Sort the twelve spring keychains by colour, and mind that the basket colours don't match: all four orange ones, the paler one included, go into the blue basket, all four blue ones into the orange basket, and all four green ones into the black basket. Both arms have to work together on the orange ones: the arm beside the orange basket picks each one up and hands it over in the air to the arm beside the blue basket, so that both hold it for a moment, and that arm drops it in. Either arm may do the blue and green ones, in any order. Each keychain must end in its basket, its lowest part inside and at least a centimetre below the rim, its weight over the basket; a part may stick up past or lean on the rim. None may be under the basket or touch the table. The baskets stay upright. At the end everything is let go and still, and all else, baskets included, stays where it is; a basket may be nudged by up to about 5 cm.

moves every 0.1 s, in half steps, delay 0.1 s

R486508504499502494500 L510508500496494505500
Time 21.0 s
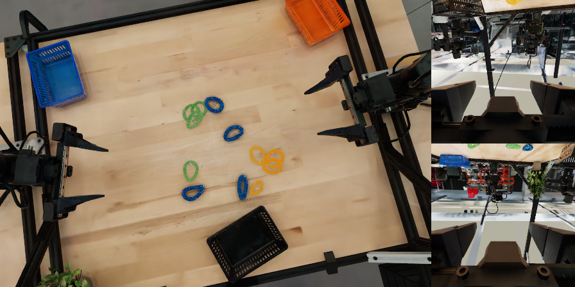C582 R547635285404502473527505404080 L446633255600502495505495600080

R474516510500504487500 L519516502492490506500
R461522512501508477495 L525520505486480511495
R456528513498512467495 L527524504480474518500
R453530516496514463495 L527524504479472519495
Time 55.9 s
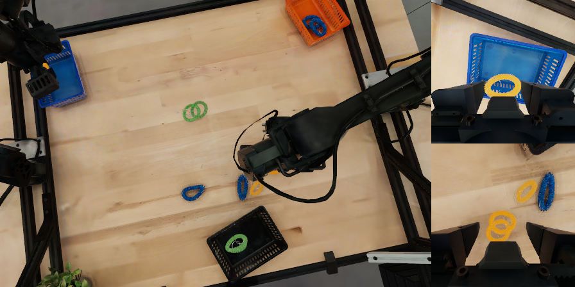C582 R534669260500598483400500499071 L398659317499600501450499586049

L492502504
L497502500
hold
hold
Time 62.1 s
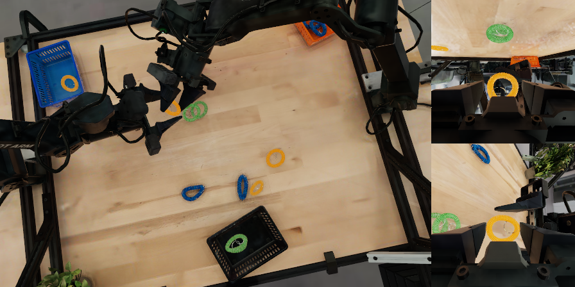C582 R473655293456549425447418478050 L476657296586536536462500592041

L501500498500502500460
L500500500500500500460
L500502497499500502460
hold
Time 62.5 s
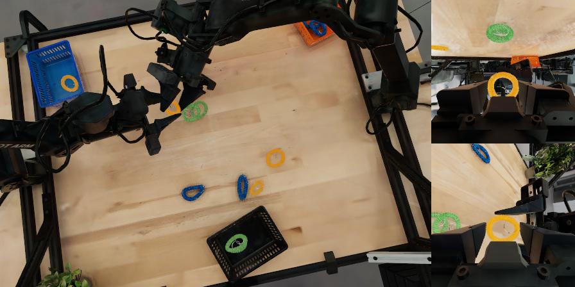C582 R473655292456549425447418478050 L476657296586536536462500592040

hold
hold
hold
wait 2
R502500501500500500518
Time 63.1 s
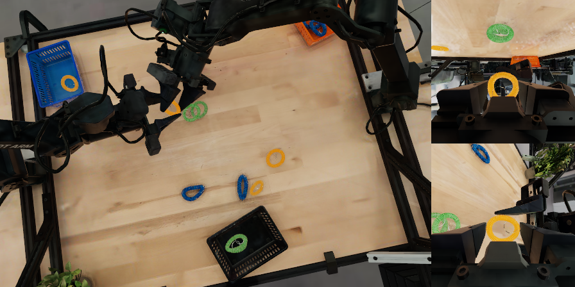C582 R473655292456549425447418478050 L476657296586537536462500592040

R502500501500500500518
R504498501500498500516 L498502499
R506494502 L497502500
R514490509 L487512497
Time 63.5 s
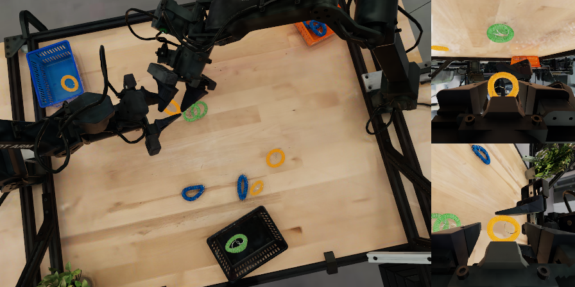C582 R474655293457549424447418478066 L476657296586537536462500592040

R522486511 L481518492
R531486507504496501500 L465510492499504507490
R534490502507494501500 L454496496500506513490
R540500492517484501500 L441496506501512524490
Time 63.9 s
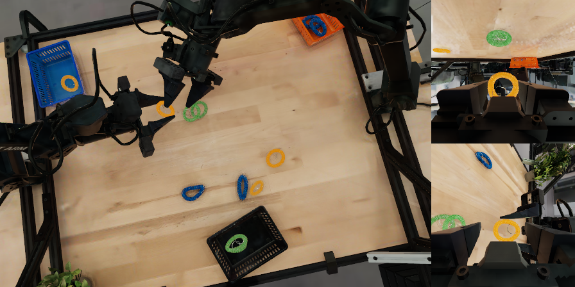C582 R479652294458550424448418475066 L470658295585541534464499593040

R545506485523476503500 L436500512500514531490
R546512481527472504500 L434502518501516534490
R545516480527474504500 L434502518499516533490
R545516477527474504500 L432502520499514533490
